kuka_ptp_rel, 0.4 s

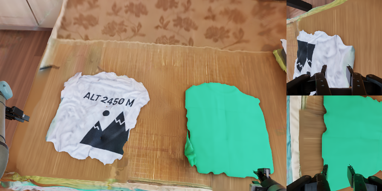R joints 32 -94 154 -168 -64 36, 388 -449 163, 52 0 -85, 85 0 52, 40. L joints 121 -47 68 -89 -121 41, 572 629 198, -2 -61 -79, 5 79 -61, 40. Camera 130 26 1257, 50 4 -86, 8 -100 0

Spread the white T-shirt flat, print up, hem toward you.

END
